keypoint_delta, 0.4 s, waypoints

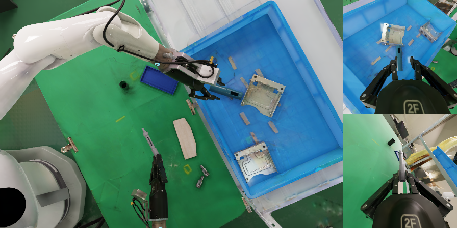R -57 1138 -114, -5 25 97, 52 -82 24, 20. L 157 898 129, 71 65 -26, -35 0 -94, 44. Camera 1256, 0 100 6, 100 0 0

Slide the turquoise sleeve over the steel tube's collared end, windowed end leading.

R500500500510484505489516495 L519512507503502507499501509
